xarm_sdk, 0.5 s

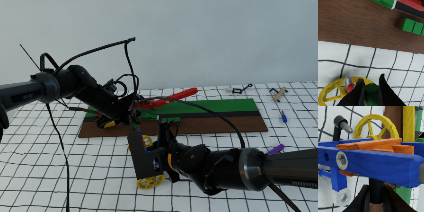R 303 53 92, 66 40 -64, 63 18 76, 12. L 393 124 99, 16 -51 -85, 25 -81 53, 11. Camera -9 26 550, 72 3 -70, 0 -100 -5
right.set_servo_cartesian([302.8, 53.4, 92.0, 130.1, -7.9, 115.0])
right.set_gripper_position(99)
left.set_servo_cartesian([392.8, 123.6, 98.6, 147.8, -0.4, 17.4])
left.set_gripper_position(97)

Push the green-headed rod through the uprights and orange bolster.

right.set_servo_cartesian([302.7, 53.5, 91.9, 130.2, -7.9, 115.0])
right.set_gripper_position(0)
left.set_servo_cartesian([380.1, 119.4, 96.7, 147.8, -0.4, 17.5])
left.set_gripper_position(0)
